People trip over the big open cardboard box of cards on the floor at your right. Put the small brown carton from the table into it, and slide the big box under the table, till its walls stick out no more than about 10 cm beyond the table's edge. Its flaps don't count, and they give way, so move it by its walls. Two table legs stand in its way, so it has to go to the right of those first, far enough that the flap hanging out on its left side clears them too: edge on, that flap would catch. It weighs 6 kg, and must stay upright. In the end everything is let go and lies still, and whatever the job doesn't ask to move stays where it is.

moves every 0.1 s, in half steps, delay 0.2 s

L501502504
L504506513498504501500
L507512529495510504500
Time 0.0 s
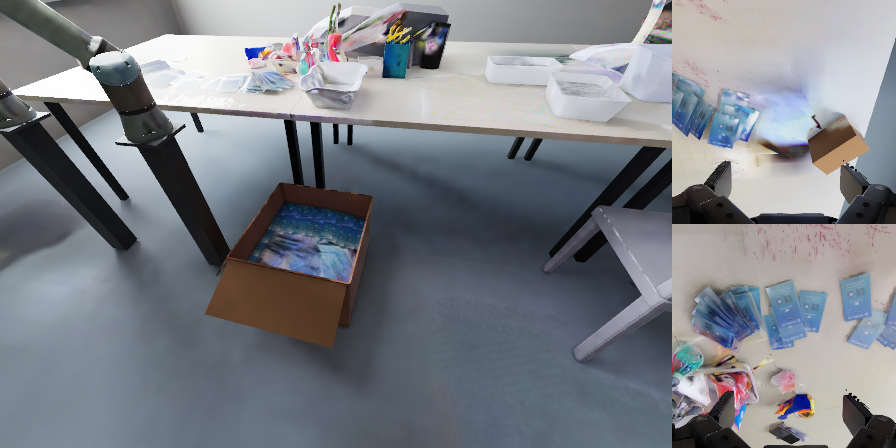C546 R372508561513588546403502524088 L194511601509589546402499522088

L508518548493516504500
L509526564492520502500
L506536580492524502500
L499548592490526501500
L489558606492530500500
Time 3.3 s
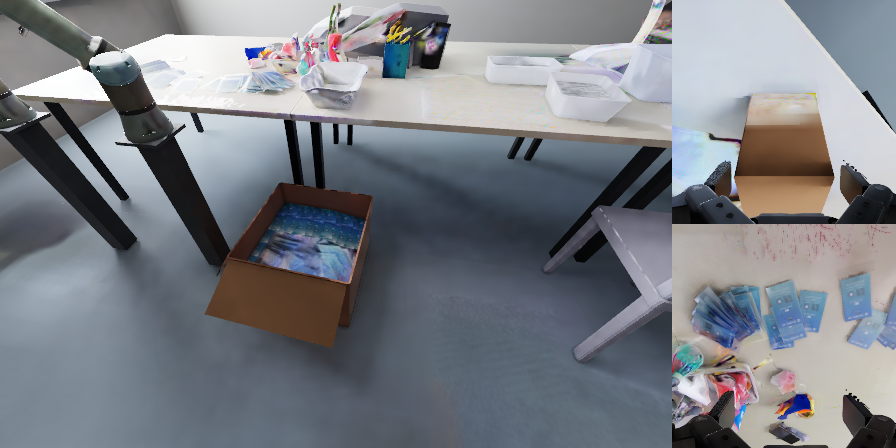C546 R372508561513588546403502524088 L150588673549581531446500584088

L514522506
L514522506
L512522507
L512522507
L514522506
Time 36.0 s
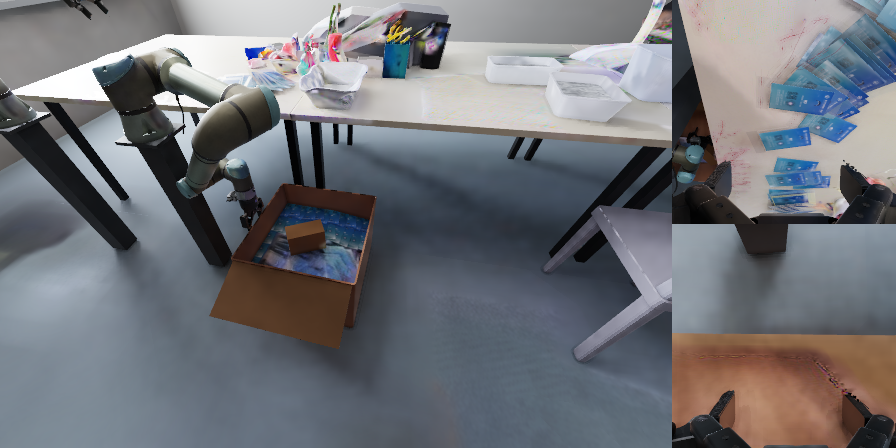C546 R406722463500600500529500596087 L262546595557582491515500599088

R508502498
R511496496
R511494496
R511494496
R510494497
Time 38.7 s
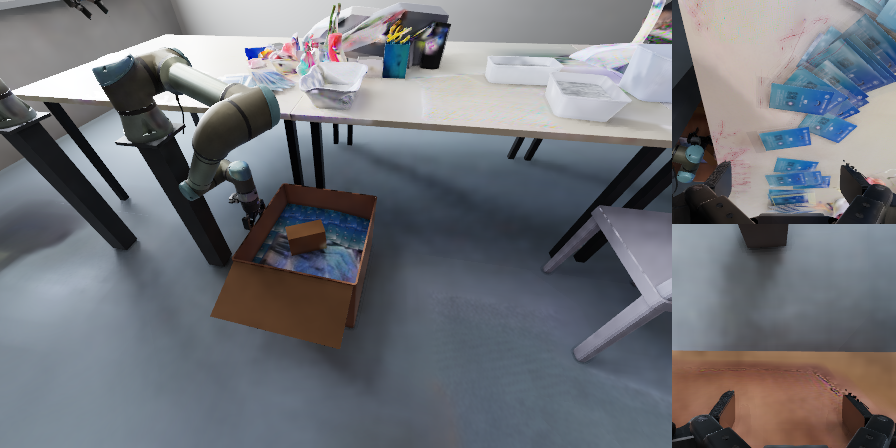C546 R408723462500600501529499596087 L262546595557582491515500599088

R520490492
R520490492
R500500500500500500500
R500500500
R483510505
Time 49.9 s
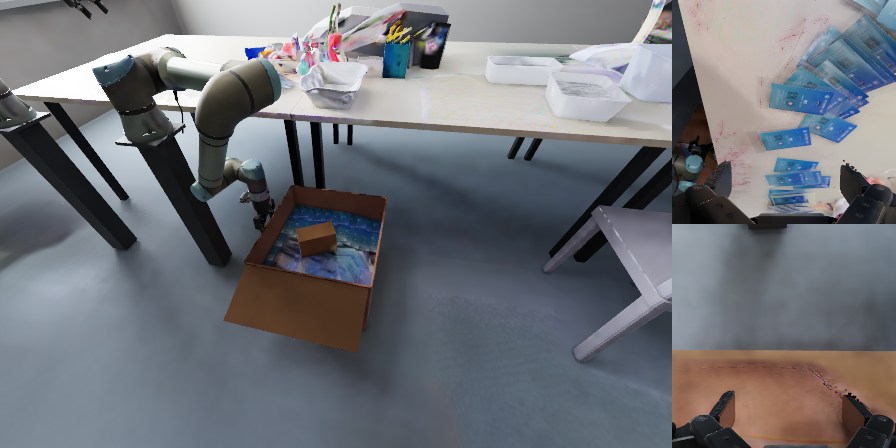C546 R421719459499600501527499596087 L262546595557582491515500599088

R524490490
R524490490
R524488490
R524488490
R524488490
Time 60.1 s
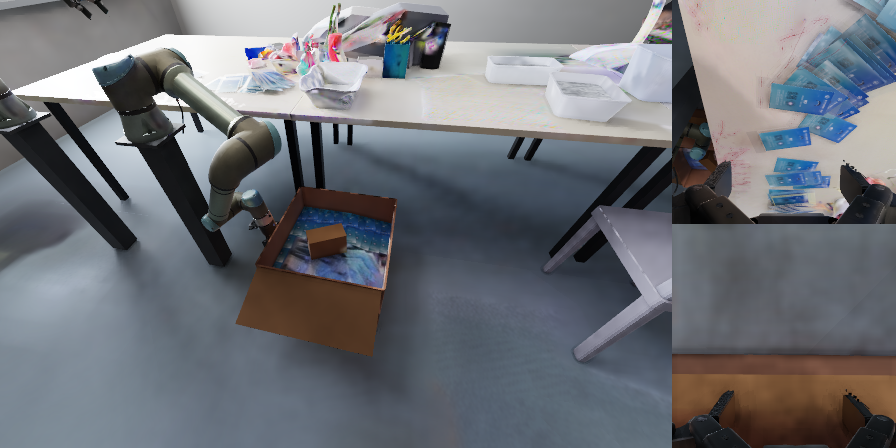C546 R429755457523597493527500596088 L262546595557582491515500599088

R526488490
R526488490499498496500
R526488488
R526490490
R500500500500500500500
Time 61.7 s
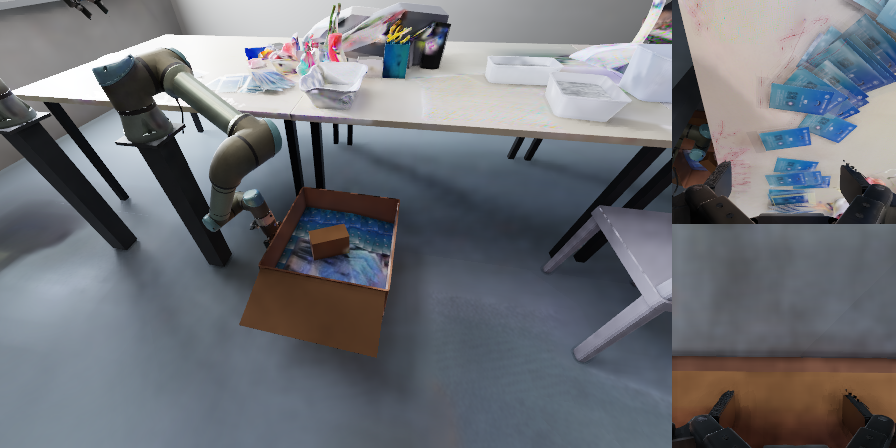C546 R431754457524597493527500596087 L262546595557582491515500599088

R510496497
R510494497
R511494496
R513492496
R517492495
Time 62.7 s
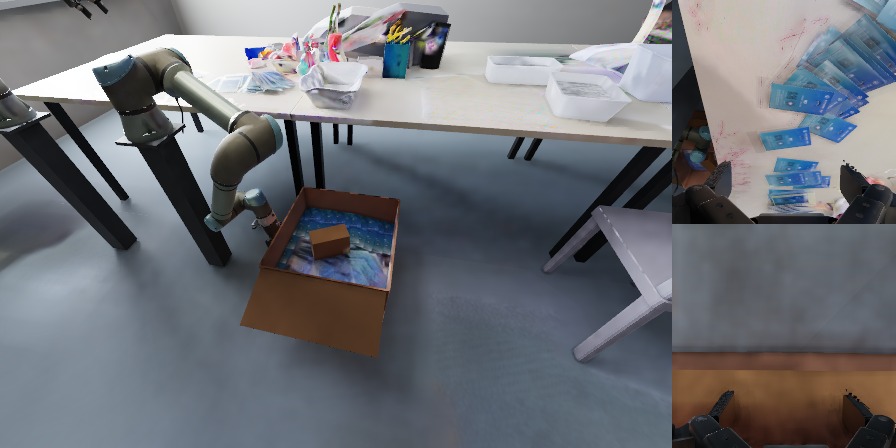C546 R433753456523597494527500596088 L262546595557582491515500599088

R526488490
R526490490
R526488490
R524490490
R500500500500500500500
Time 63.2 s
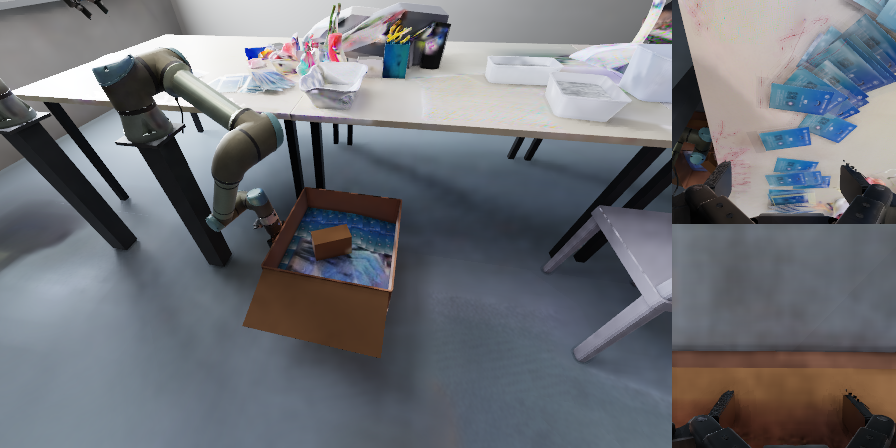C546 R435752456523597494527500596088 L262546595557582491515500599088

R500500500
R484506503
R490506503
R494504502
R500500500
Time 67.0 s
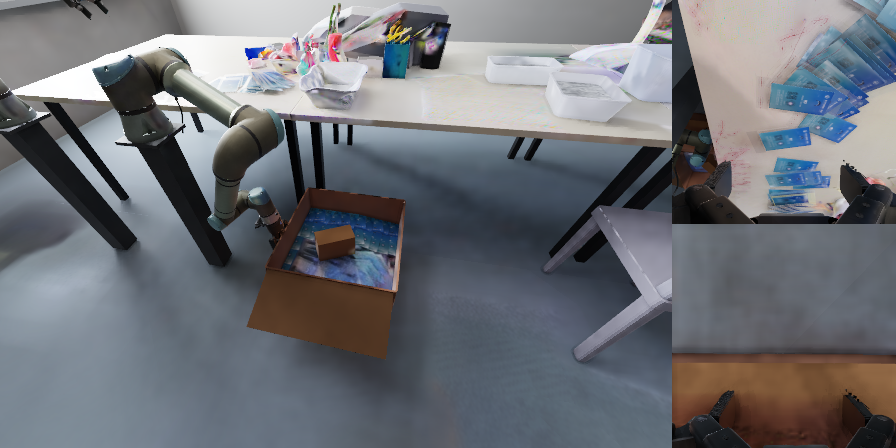C546 R437751456523597494527499596087 L262546595557582491515500599088

R510496497
R508496498
R510494497
R510494497
R510494497
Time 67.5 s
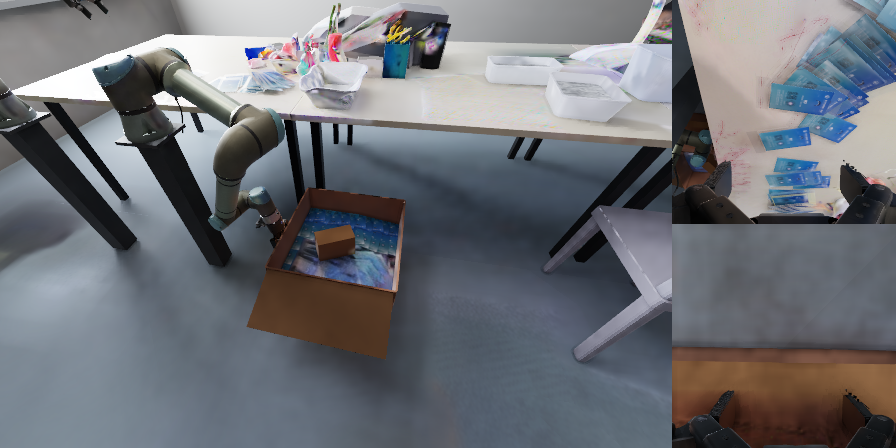C546 R439750455524597493526500597087 L262546595557582491515500599088

R511494496
R515492495
R517492495
R519490494
R521490494
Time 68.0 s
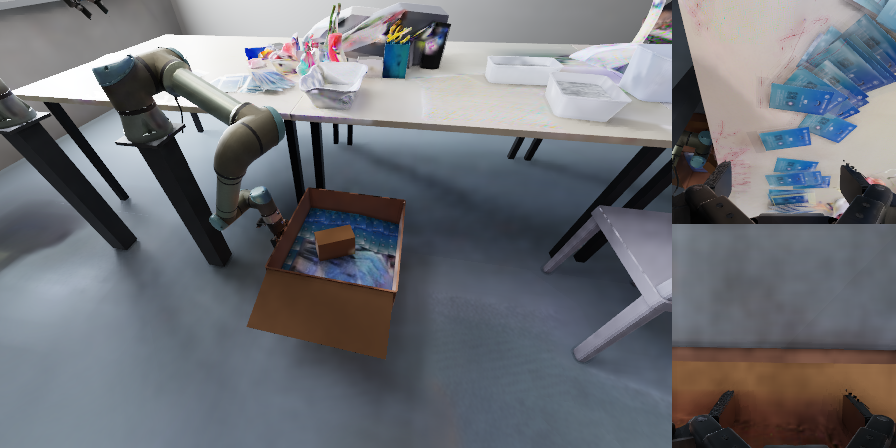C546 R439750455523597494526500596088 L262546595557582491515500599088

R523488493
R524488490
R524488490
R524488490
R522488491
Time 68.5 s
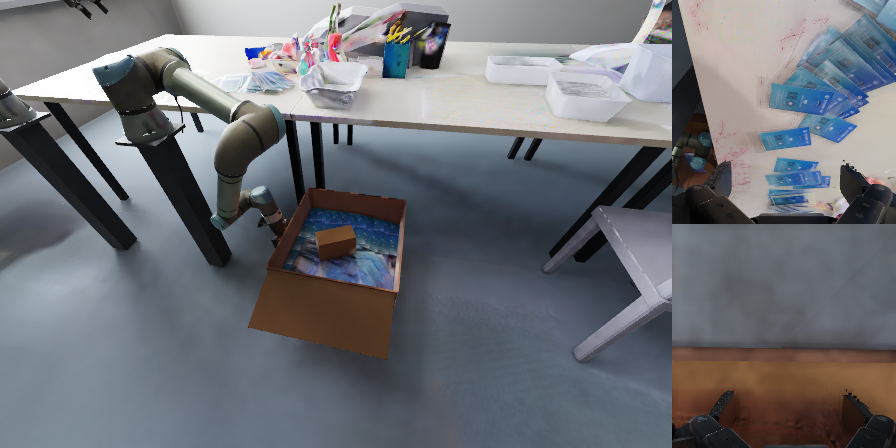C546 R441749455523597494526500596088 L262546595557582491515500599088

R524488490
R524488490
R525488492
R525488492
R525488492
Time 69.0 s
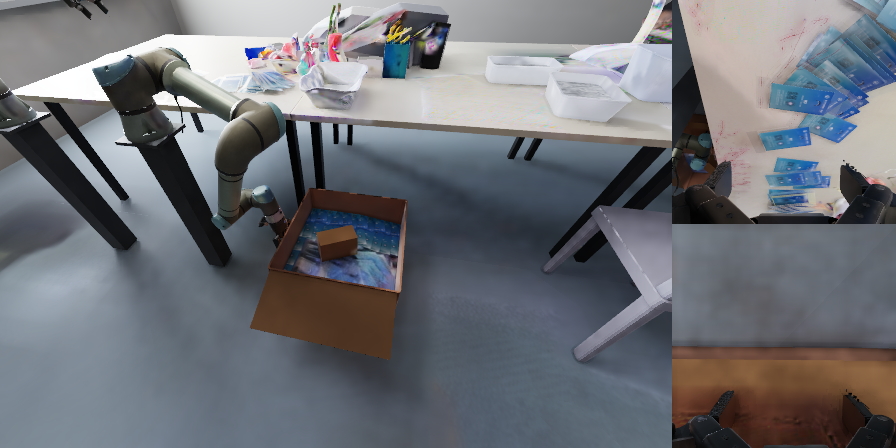C546 R442748455523597494526500596088 L262546595557582491515500599088

R524488490
R524488490
R500500500500500500500
R500500500
R487506504
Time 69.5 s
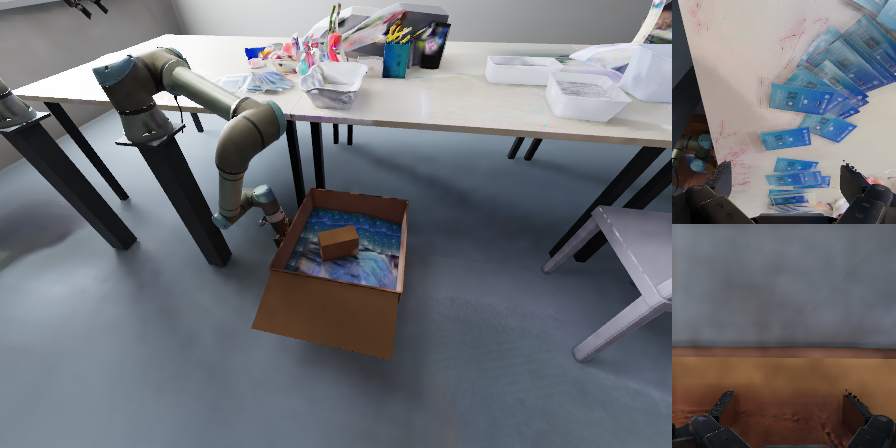C546 R443747455523597494526500596087 L262546595557582491515500599088

R489506504
R492504500
hold
hold
hold
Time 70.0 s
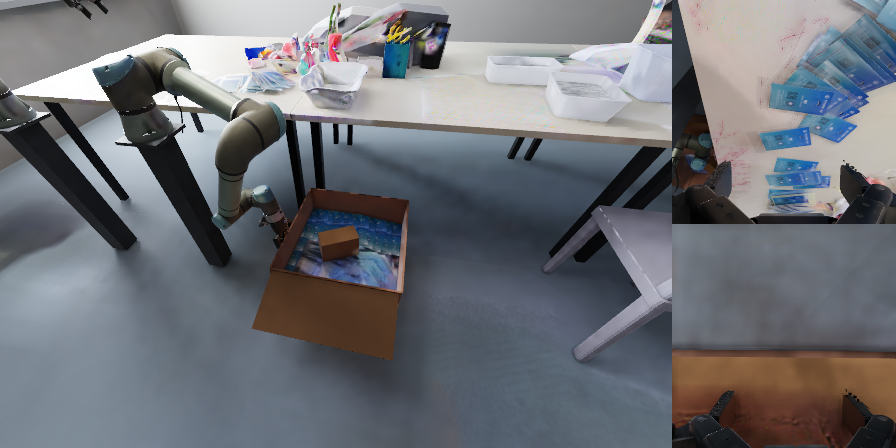C546 R442748455523597494526500597087 L262546595557582491515500599088

hold
R499512498
R497524497
R494532495
R494532495
R496524495
R496524495
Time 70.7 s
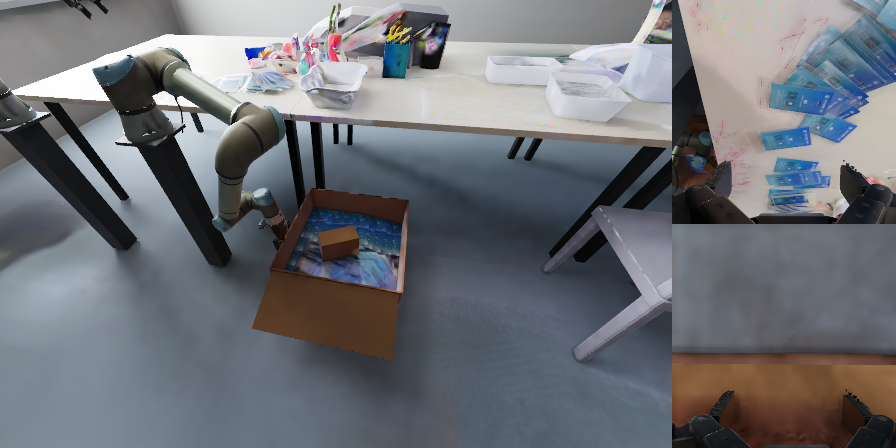C546 R441752454523597494526500596087 L262546595557582491515500599087

R494526495499500498500
R494534495
R494534495
R497524497
R501510498
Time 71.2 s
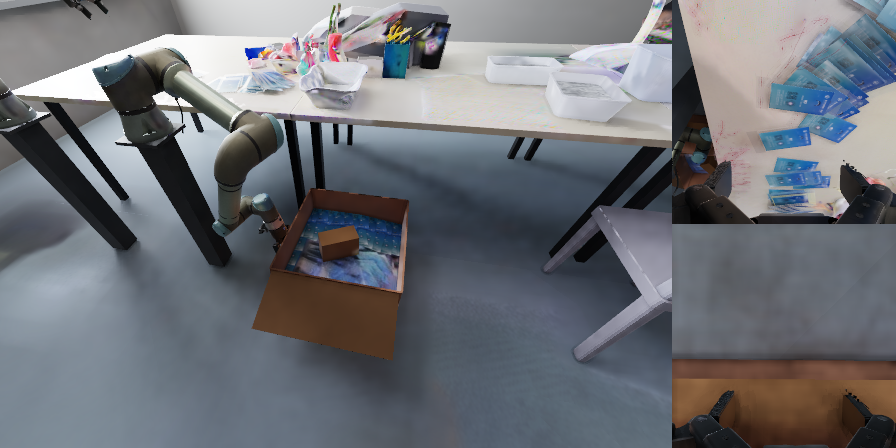C546 R440758453524597493526500596087 L262546595557582491515500599087

R510500497
R511496496
R513494496
R510494497
R510494497
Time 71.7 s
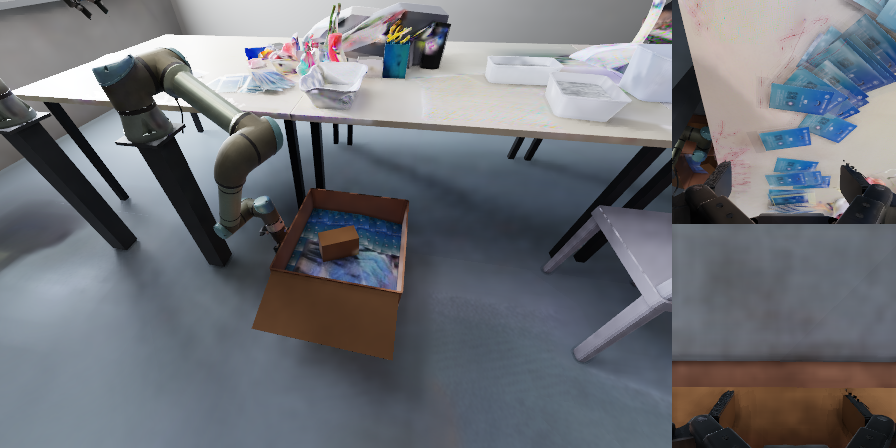C546 R441760453524597494526500596087 L262546595557582491515500599087

R513492496
R515492495
R517490495
R521490494
R523488493
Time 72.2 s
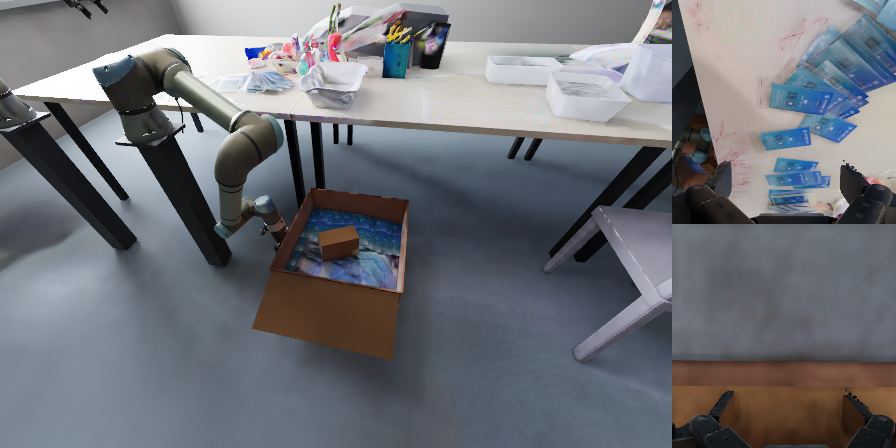C546 R441760453522597494526500596087 L262546595557582491515500599087

R524488490
R524488490
R524488490
R524488490
R524486490
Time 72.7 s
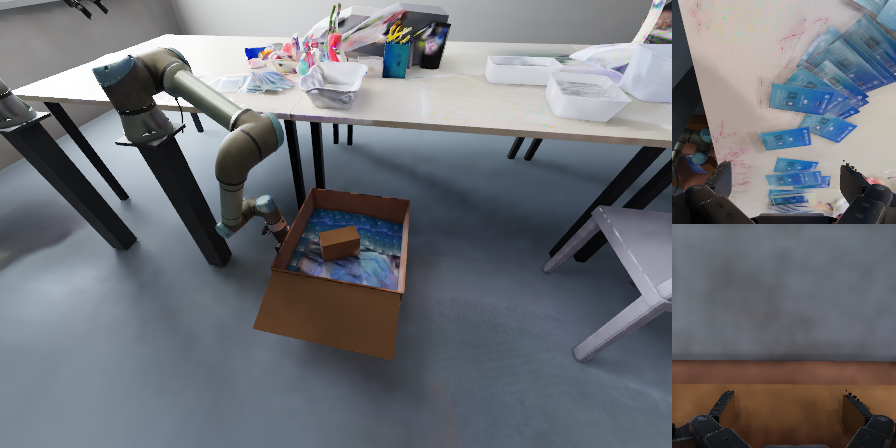C546 R443759453522597494526500596088 L262546595557582491515500599087

R500500500500500500500
R500500500
R490508501
R494506502
R494504502
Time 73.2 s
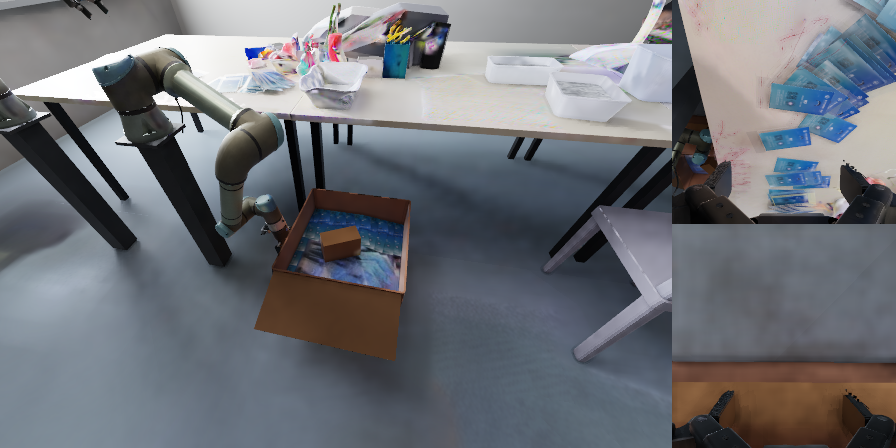C546 R442759453522597494526500596087 L262546595557582491515500599087

hold
hold
R506498498499500498500
R510498497499500496500
R511496496
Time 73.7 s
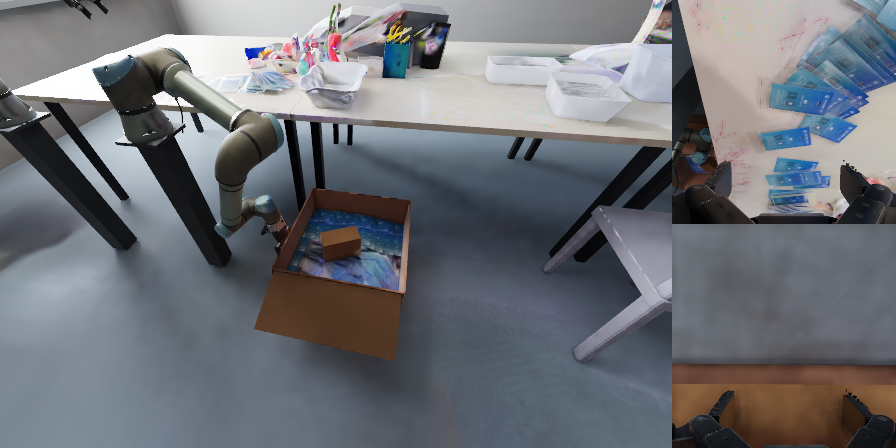C546 R442759453522597494526500596087 L262546595557582491515500599087

R510496499
R508494500
R510494499
R510494497
R511494496
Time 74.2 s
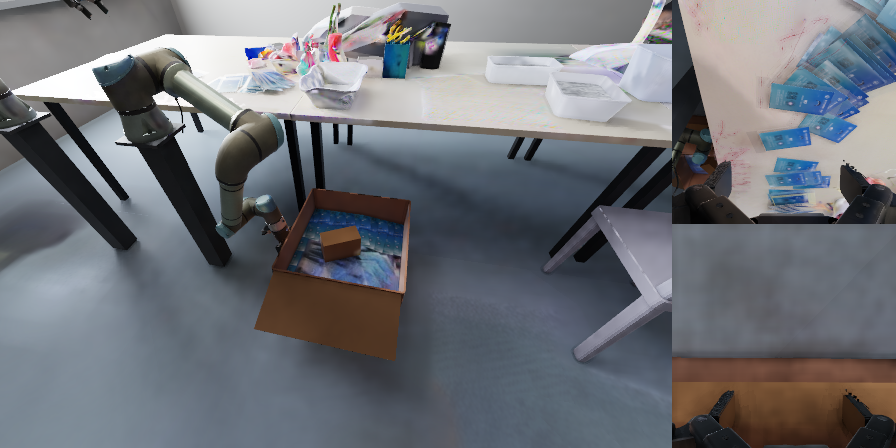C546 R444759452524597494526500596087 L262546595557582491515500599087

R513492496
R517490495
R519490494
R520488492
R522488491
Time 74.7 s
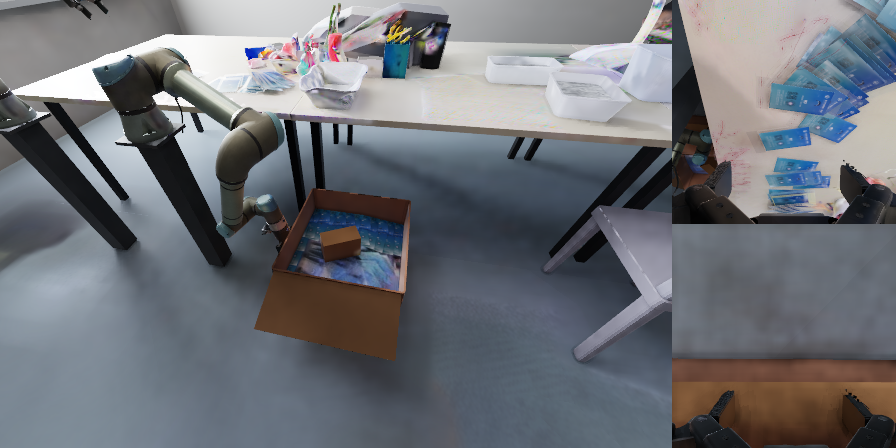C546 R444758453522597494526500596087 L262546595557582491515500599087

R524486490
R524488490
R524488490
R524488490
R524486490
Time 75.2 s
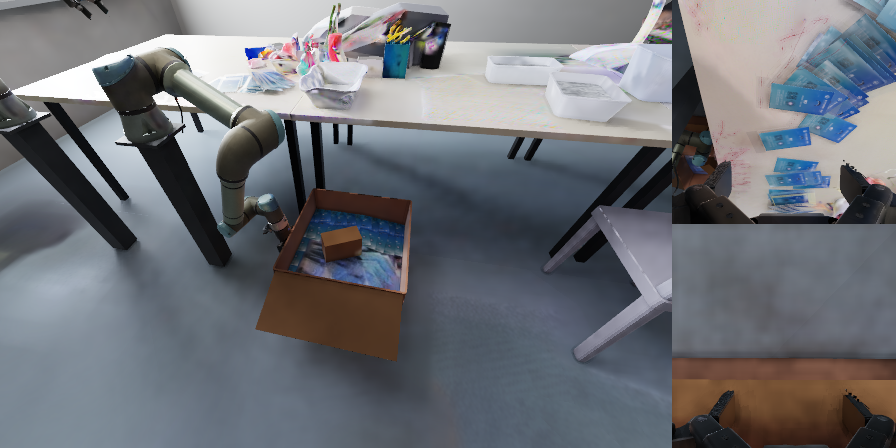C546 R445757452522597494526499596087 L262546595557582491515500599087

R524486490
R524486490
R524488490
R524488490
R524488490
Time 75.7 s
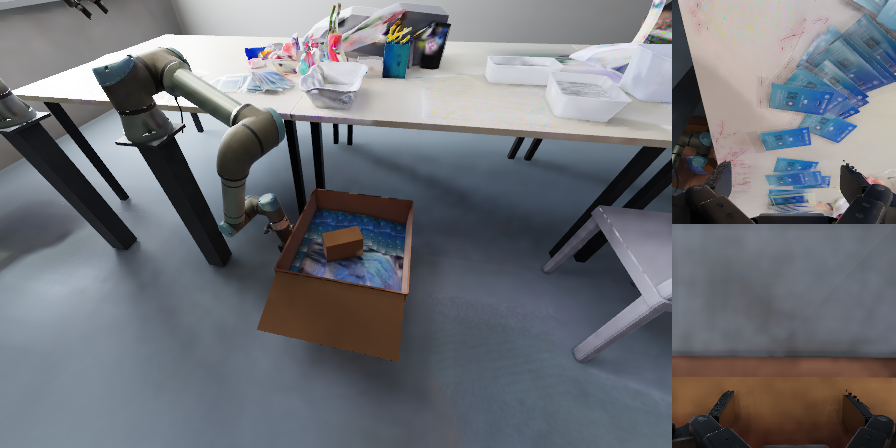C546 R447756452522597494526499596087 L262546595557582491515500599087

R526486490
R526486490
R526486490
R524486490
R500500500500500500500
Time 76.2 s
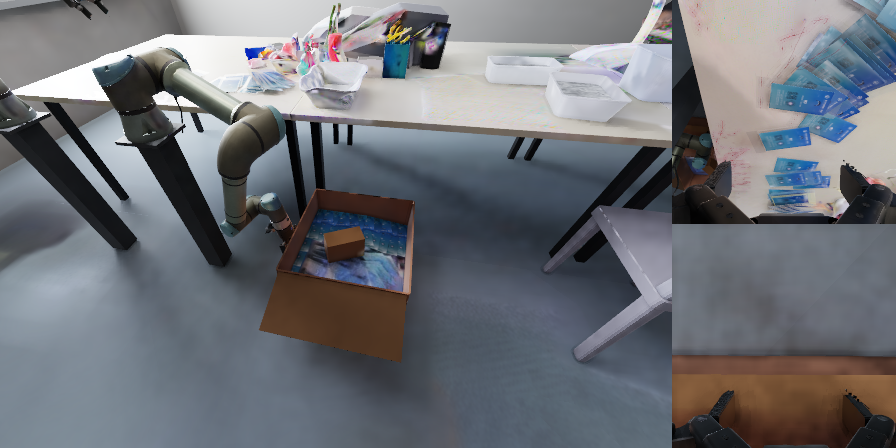C546 R449755452522597494526499596087 L262546595557582491515500599087

R500500500
R487508504
R489508504
R494504502
hold
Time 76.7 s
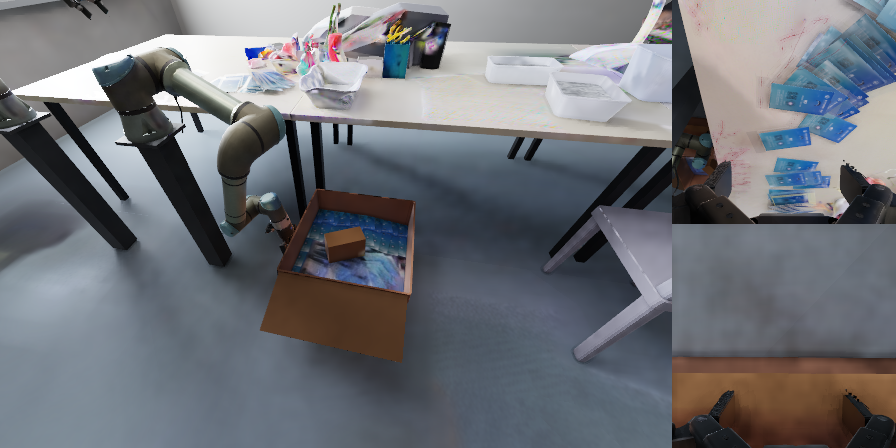C546 R448755452522597494526499596087 L262546595557582491515500599087

hold
hold
R504498499499500498500
R510496497497498497500
R511496496
R510496497
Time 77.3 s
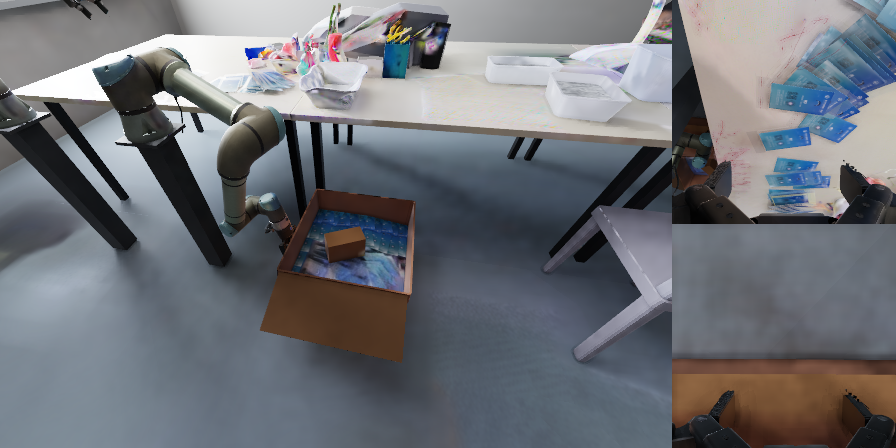C546 R448755452523597494526500596087 L262546595557582491515500599087

R508496498
R510494497
R510494497
R511492496
R515492495
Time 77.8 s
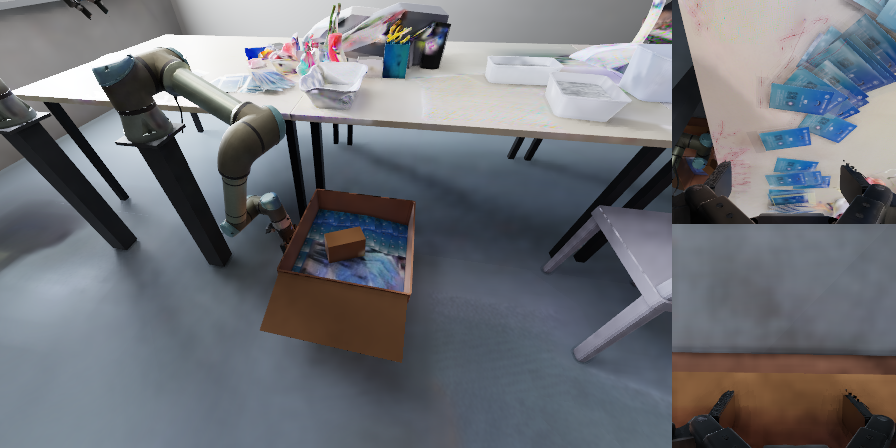C546 R449755451523597494526500597087 L262546595557582491515500599087

R517490495
R519490494
R521488494
R523488493
R525486492
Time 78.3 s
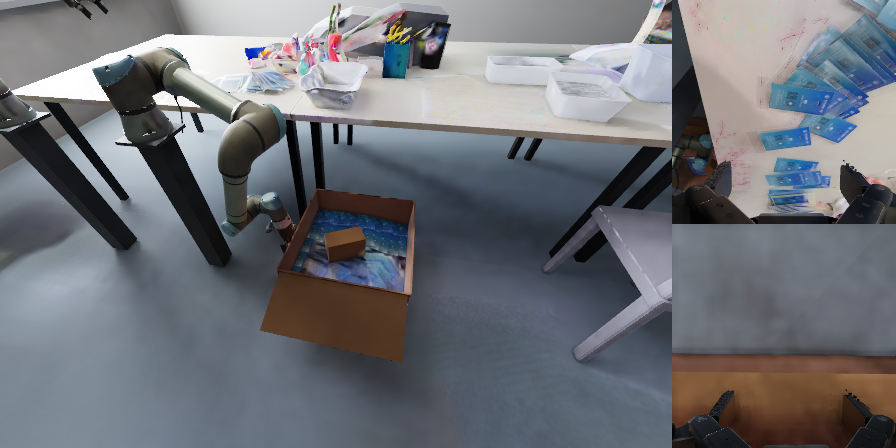C546 R449754451522597494526500597088 L262546595557582491515500599087

R525486492
R525486492
R523488493
R523488493
R525486492
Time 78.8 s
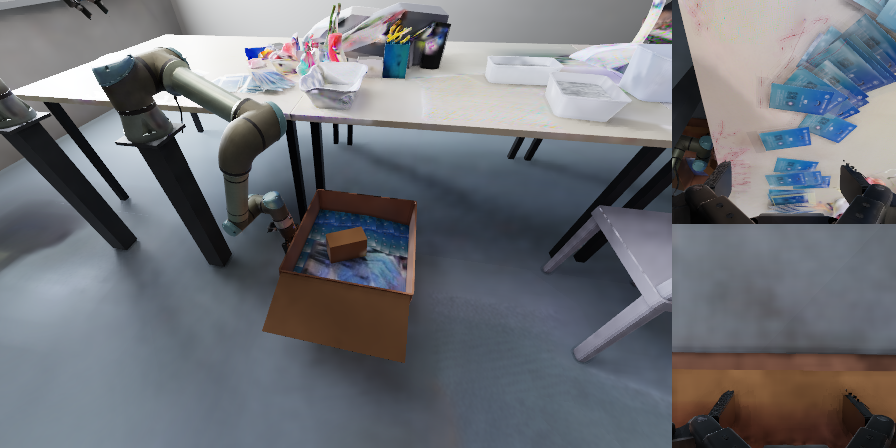C546 R451753451522597494526500597088 L262546595557582491515500599087

R524486490
R524486490
R524488490
R524486490
R524486490
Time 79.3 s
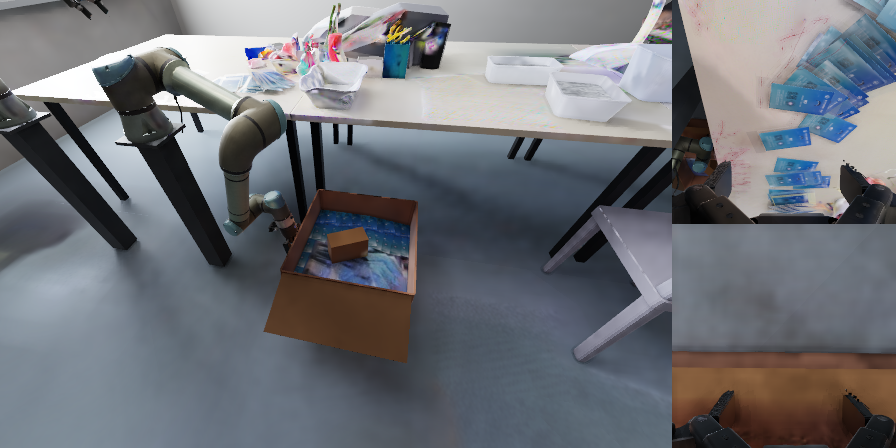C546 R453752451522597494526500597087 L262546595557582491515500599087

R525486492
R525488492
R525488492
R524486490
R500500500500500500500
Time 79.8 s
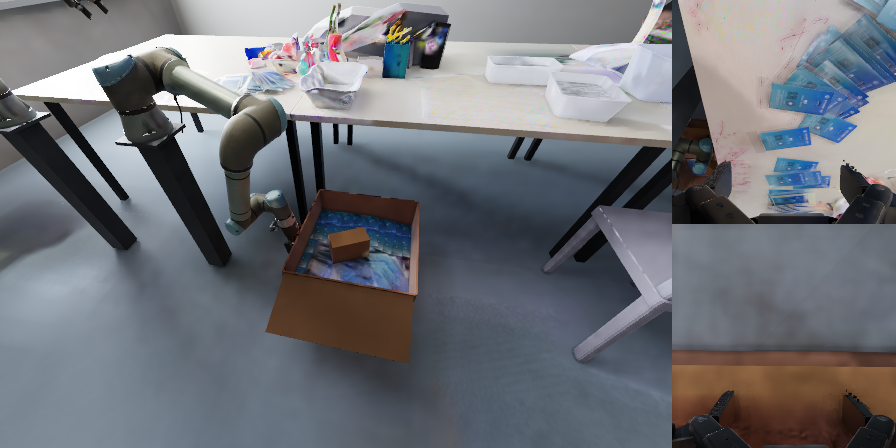C546 R454751451522597494526500597087 L262546595557582491515500599087

R500500500
R487506504
R490508503
R492506502
hold
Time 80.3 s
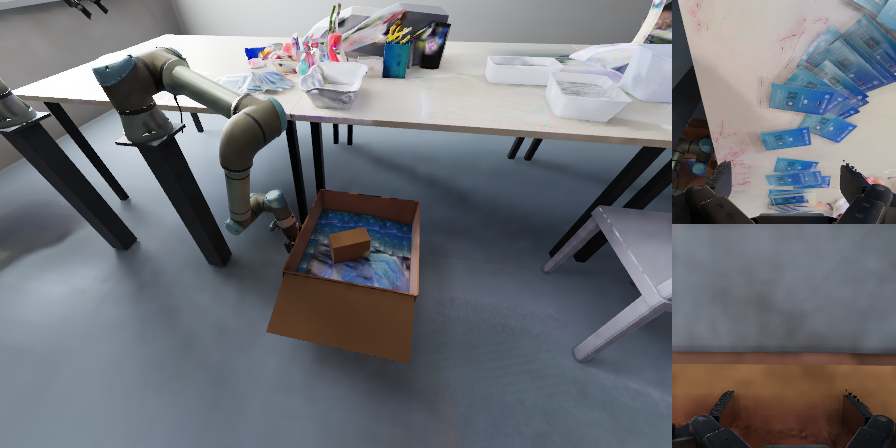C546 R454751451522597494526500597087 L262546595557582491515500599087

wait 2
R504498499499500498500
R510496497498500494500
R511496496
R510496497
R508496498
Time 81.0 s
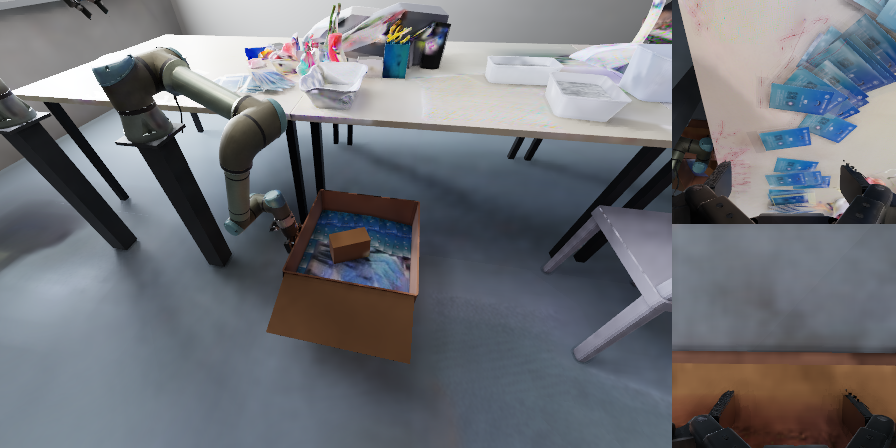C546 R454751451524597493526500597087 L262546595557582491515500599087

R510494497
R511494496
R511494496
R515492495
R517490495
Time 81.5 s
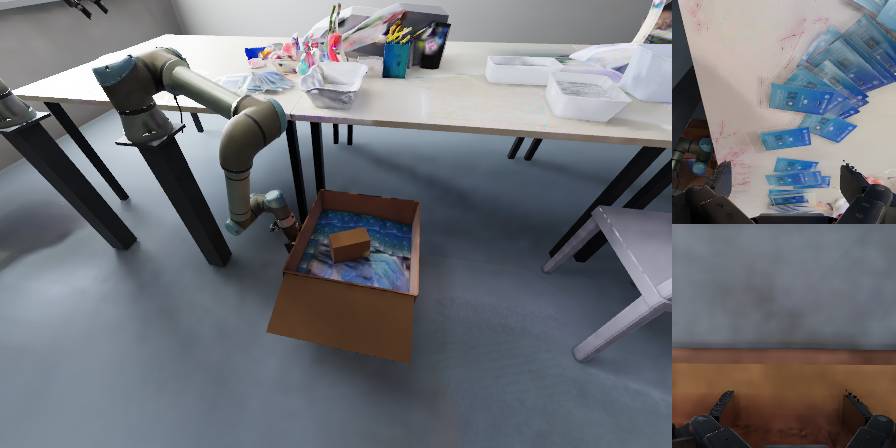C546 R455751451524597494526500597087 L262546595557582491515500599087

R519488494
R521486494
R523486493
R525486492
R527486492
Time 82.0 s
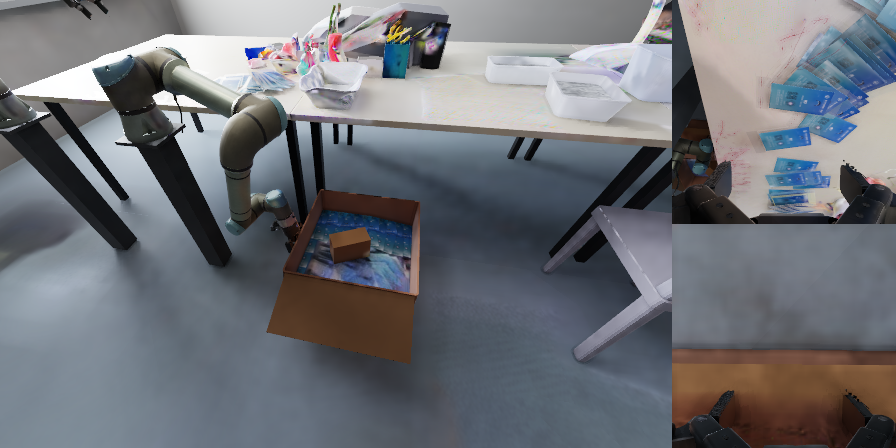C546 R455751451523597494526500597087 L262546595557582491515500599087

R526486490
R526486490
R524486490
R500500500500500500500
R500500500
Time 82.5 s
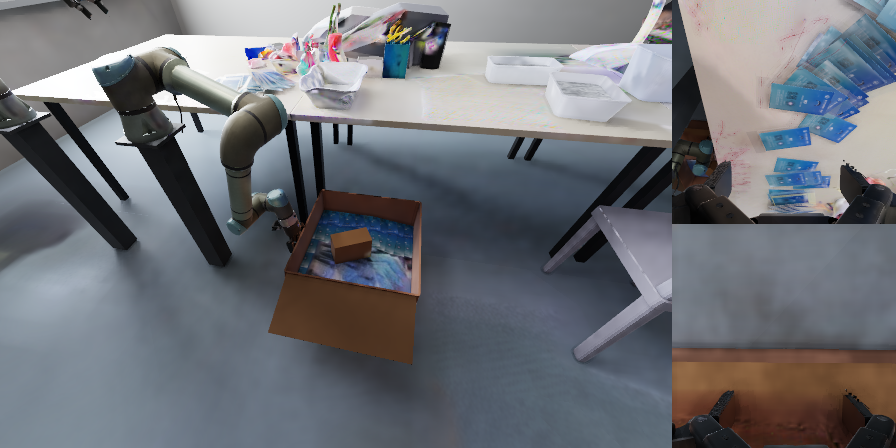C546 R457750450523597494526500597087 L262546595557582491515500599087

R487506504
R492506502
R494504502
hold
hold
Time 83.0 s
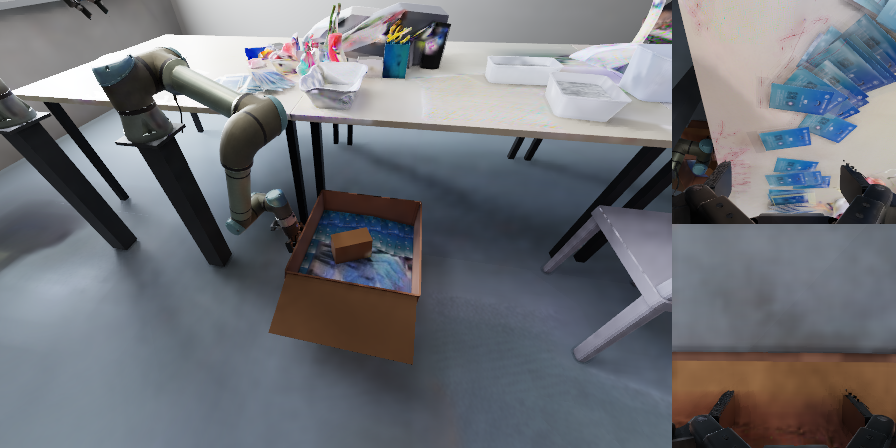C546 R456750451523597494526500597087 L262546595557582491515500599087

R504498499
R510498497499498496500
R511496496
R513494496
R508494498
R511494496
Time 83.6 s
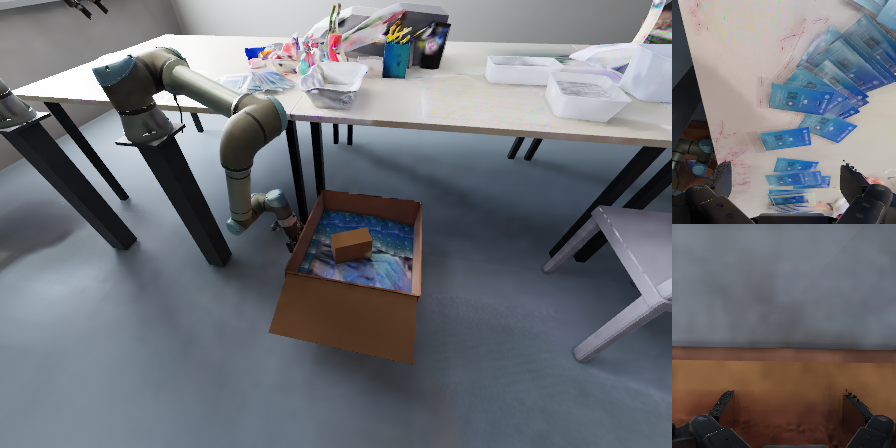C546 R457750450524597494525500597087 L262546595557582491515500599087

R511494496
R511492496
R515490495
R517490495
R519490494
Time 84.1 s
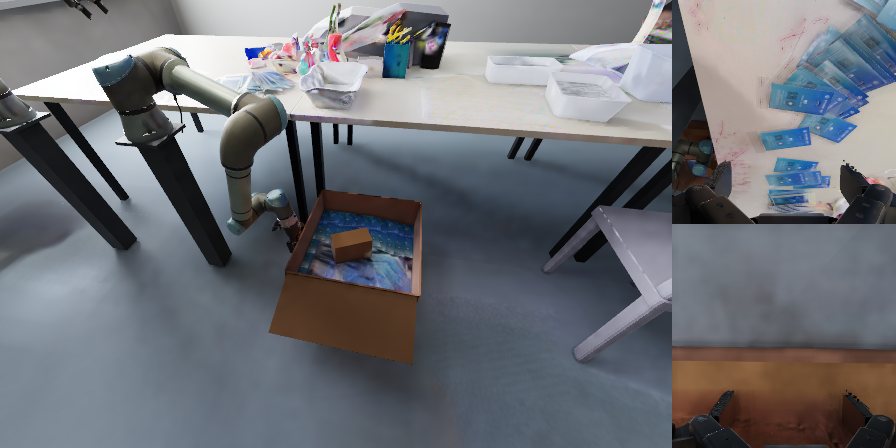C546 R457750450524597494525500597087 L262546595557582491515500599087

R521488494
R525486494
R527484494
R527486492
R525486492
